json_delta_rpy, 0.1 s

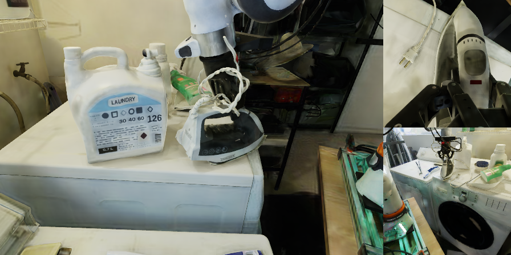R 453 188 118, -23 -26 -94, -73 68 -1, 35. Camera 334 719 358, 34 -81 -48, -91 -41 4

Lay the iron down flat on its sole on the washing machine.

{"arm": {"grip": 0.00}}
